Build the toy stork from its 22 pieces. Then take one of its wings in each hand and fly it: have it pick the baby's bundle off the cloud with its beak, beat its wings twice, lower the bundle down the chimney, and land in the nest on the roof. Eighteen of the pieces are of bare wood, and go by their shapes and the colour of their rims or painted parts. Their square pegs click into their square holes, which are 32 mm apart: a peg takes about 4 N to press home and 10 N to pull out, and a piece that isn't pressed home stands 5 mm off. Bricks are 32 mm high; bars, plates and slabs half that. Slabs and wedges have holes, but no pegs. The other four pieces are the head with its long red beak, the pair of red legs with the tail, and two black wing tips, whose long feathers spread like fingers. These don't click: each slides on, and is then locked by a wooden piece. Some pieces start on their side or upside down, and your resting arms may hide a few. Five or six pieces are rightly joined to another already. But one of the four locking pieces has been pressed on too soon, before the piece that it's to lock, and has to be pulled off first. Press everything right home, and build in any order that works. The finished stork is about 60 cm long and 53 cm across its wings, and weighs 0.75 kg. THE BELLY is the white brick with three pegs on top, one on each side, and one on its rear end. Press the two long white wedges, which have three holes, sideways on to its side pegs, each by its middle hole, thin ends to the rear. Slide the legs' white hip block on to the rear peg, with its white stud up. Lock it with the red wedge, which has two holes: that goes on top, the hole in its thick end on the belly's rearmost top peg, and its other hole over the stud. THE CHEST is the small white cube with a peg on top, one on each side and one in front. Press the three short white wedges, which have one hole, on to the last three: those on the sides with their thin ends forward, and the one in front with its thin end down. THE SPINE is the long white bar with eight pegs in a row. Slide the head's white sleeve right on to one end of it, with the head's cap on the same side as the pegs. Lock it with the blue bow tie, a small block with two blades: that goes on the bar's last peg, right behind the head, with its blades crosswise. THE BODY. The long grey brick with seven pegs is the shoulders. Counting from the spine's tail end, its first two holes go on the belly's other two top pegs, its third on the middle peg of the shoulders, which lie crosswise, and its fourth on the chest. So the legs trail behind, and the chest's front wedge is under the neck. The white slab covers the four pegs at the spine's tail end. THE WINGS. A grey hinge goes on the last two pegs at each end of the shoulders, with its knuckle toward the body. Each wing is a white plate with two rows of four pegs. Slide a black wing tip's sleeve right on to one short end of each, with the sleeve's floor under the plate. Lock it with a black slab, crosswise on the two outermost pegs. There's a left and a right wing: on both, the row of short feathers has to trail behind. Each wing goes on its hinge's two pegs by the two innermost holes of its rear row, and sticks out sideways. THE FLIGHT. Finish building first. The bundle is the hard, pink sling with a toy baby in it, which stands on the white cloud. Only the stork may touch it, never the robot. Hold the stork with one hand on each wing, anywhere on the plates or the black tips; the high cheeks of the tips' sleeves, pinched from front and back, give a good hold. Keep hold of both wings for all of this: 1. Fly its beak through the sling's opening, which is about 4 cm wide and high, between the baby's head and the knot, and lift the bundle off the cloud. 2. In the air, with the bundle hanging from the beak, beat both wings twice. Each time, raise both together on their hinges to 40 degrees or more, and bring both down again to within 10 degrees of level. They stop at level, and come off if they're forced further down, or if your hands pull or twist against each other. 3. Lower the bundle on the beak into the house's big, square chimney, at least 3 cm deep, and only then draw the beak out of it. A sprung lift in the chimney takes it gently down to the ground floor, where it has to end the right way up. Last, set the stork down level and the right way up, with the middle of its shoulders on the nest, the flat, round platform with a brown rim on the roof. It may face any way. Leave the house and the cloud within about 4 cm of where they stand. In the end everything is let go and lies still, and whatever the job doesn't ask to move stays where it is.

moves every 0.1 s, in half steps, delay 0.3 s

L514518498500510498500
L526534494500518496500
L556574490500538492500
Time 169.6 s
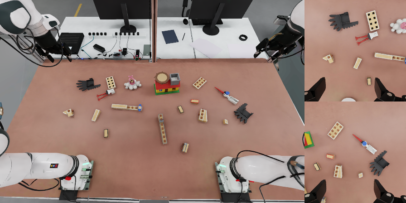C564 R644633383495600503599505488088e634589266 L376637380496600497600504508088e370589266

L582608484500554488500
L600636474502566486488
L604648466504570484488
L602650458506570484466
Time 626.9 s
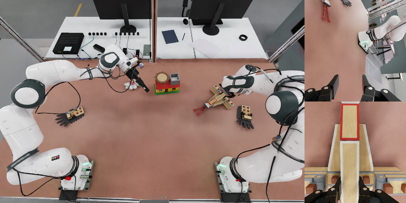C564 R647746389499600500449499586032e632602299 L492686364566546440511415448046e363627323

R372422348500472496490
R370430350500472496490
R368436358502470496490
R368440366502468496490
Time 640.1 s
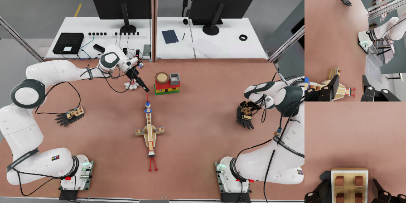C564 R695760363500600499597500476083e645607304 L492686364566546440511415448046e363627323

R498494498
R498494498
R498494498
R498494498
R498494498500500500460
R498496496500500500460
R498498496500500500460
R498500494498500500460
R498500494498500500460
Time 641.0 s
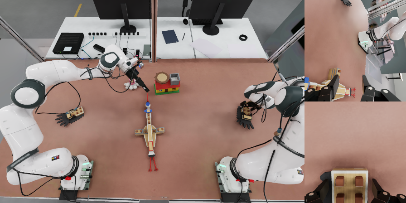C564 R695760364500600500597500476073e645607304 L492686364566546440511415448046e363627323

R498500494498500500460
R498500494498500500460
R498500494
R498500496
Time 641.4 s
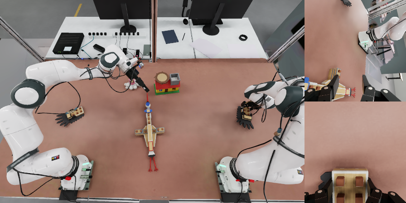C564 R695760364500600500597500476064e645607304 L492686364566546440511415448046e363627323

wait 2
R500488500
R502478502
R492450500500496500490
R482426500502494498490
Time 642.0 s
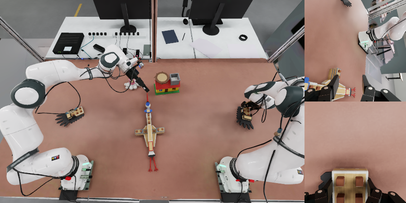C564 R695760363500600500597500476064e645607303 L492686364566546440511415448046e363627323

R438420488502480498490
R396422476502470498490
R352436464500460500490
R326448456500454500490
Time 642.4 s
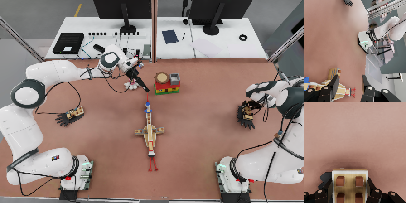C564 R695756363499600499597501478064e644605301 L492686364566546440511415448046e363627323

R318456462502448498490
R318460472504446498490
R320460492506446498490
R322462508508446498490
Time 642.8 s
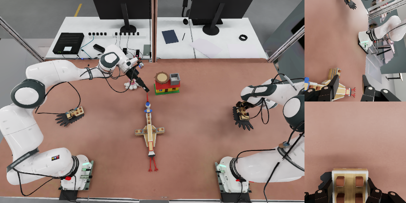C564 R673746358499600498600501500064e638596288 L492686364566546440511415448046e363627323

R324464516508448498490
R324466516506450498490
R324470506504450496490
R326472498504452496490
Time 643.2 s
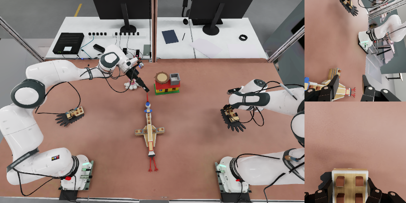C564 R648742355498600497597503525064e634591277 L492686364566546440511415448046e363627323

R326472484504452496490
R328472474504452498490
R332470460504452498490
R334470450504452498490
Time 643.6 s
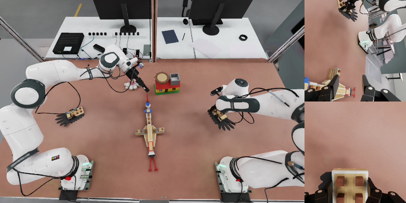C564 R616739354498600498585502553064e629590272 L492686364566546440511415448046e363627323

R336470438504452498490
R338470430506450498490
R338472426506450500490
R338472426504448500490
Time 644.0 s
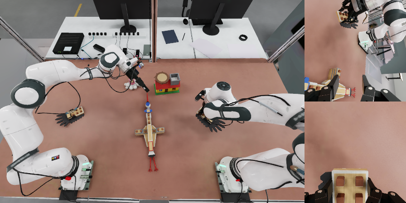C564 R590736346499600498568503574064e625589269 L492686364566546440511415448046e363627323

R334472436504446500490
R326472448504446500490
R314476464504444500490
R306484474502442500490
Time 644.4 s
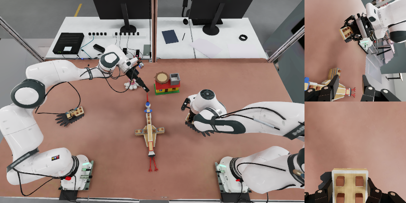C564 R566734332499600498546502589064e621589265 L492686364566546440511415448046e363627323

R300498480500442500490
R296508482498442500490
R320526490498450498490
R344540494498458498490
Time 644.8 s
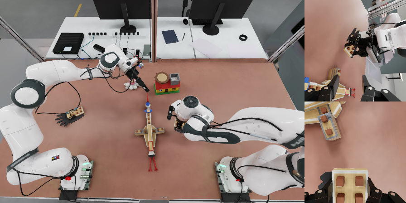C564 R542729322499600500520500598064e616590264 L492686364566546440511415448046e363627323

R392558506498474500490
R428568512500484500490
R456562516500490500490
R464552518502494502490
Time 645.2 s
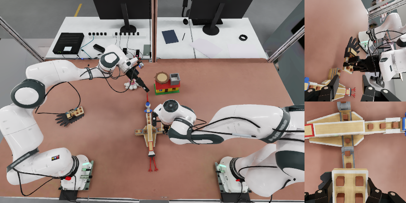C564 R521729317499600500498500600064e607594271 L492686364566546440511415448046e363627323

R466532518502496504490
R466516518504498506490
R466508518504498506490
R468504518504498506490
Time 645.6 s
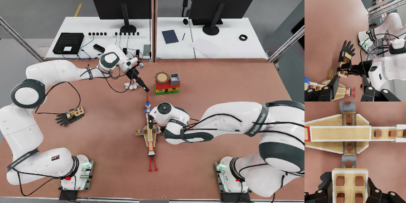C564 R516738317502600498492502600064e599599277 L492686364566546440511415448046e363627323

R468504518504498504490
R470506518504498504490
R472506514
R480510508
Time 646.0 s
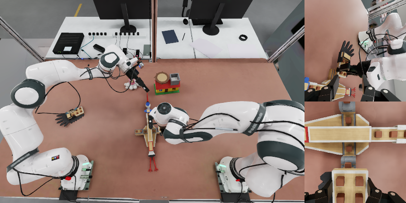C564 R516739317501600498491502600064e599599278 L492686364566546440511415448046e363627323

R488508504
R494506500
hold
R502496498
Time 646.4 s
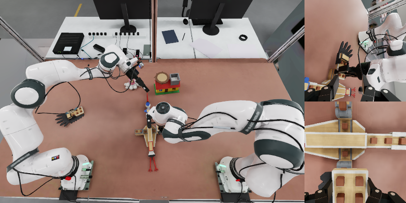C564 R513740319500600500490500599064e597600279 L492686364566546440511415448046e363627323

R502494496
R504494496
R504494496
R504494496
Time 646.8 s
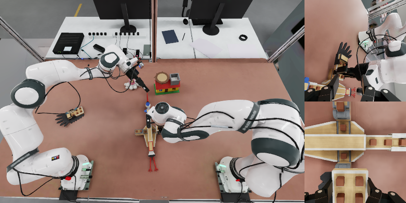C564 R512741319500600499491500600064e596601280 L492686364566546440511415448046e363627323

R504494496
R504494496
R504494498
R506496498
R506498498
R508500498
R508500498
R506500498
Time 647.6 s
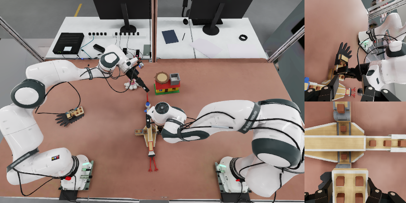C564 R511740319499600500491500600064e597601280 L492686364566546440511415448046e363627323

hold
hold
hold
hold
